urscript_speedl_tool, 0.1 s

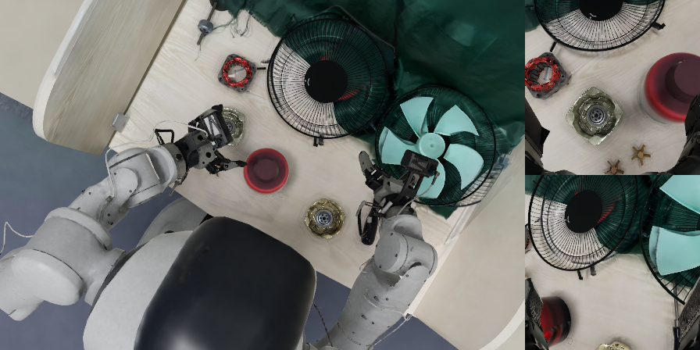R 268 1202 87, -2 59 81, 88 39 -26, 120. L -65 1195 141, 74 54 40, 44 7 -90, 120. Camera 1387, 0 100 4, 100 0 0

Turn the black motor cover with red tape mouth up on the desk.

speedl(in_tool([-0.057, -0.038, 0.010, 0.28, -0.13, 0.43]), a=5) # right
rq_move(0) # right
speedl(in_tool([0.004, 0.120, 0.060, -0.44, -0.31, 0.28]), a=5) # left
rq_move(0) # left
